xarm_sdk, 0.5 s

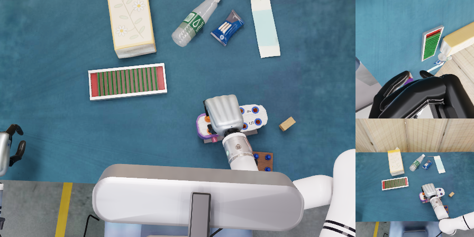R 392 -80 153, -10 50 -86, 97 22 2, 23, tips -22 103 112, -42 122 137, -43 79 92, -54 79 74, -68 84 61. L 320 420 187, 42 -61 -67, 88 9 47, 15, tips 28 98 114, 53 114 133, 49 78 87, 63 78 74, 72 83 55. Camera 209 1 1117, 19 1 -98, 3 -100 0
right.set_servo_cartesian([391.5, -79.5, 152.9, 178.8, -30.8, 103.6])
right.set_gripper_position(190)
right.move_thumb(-21.8, 102.7, 111.6)
right.move_index(-41.6, 121.7, 137.2)
right.move_middle(-42.7, 79.3, 92.4)
right.move_ring(-54.3, 78.9, 74.2)
right.move_little(-68.4, 84.2, 61.4)
left.set_servo_cartesian([320.2, 419.6, 186.6, 145.1, 35.0, 74.2])
left.set_gripper_position(132)
left.move_thumb(28.1, 98.0, 113.6)
left.move_index(52.8, 114.0, 132.9)
left.move_middle(49.4, 78.0, 86.6)
left.move_ring(63.3, 78.2, 73.9)
left.move_little(72.2, 83.5, 54.6)

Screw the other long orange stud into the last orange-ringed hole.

right.set_servo_cartesian([334.2, -106.1, 185.6, 173.3, -40.2, 119.1])
right.set_gripper_position(245)
right.move_thumb(-21.7, 102.8, 111.3)
right.move_index(-41.5, 121.3, 137.1)
left.set_servo_cartesian([320.3, 419.4, 186.7, 145.0, 35.0, 74.2])
left.set_gripper_position(155)
left.move_index(52.7, 113.5, 132.6)
left.move_ring(63.2, 78.2, 73.8)
